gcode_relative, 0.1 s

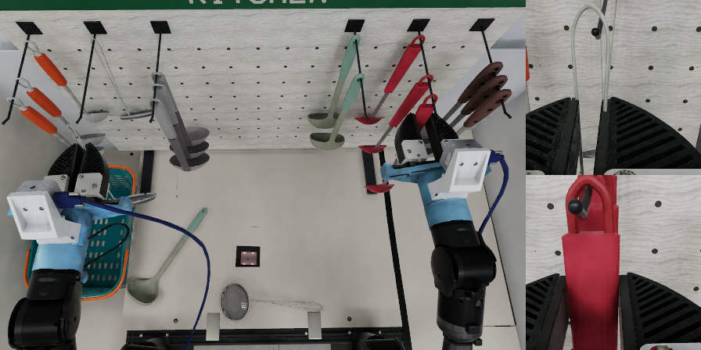R 415 -277 501, 99 2 -13, 1 -100 -2, 24. L 359 273 523, 99 2 -13, 2 -100 0, 10. Camera 148 4 1021, 32 -2 -95, -2 -100 1

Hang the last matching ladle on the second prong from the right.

T1 G91 G1 X2.3 Y0.0 Z-0.4 A0.0 B-1.1 C0.0 S0.0
T2 G91 G1 X1.6 Y-0.2 Z-1.0 A0.1 B0.2 C0.0 S0.0
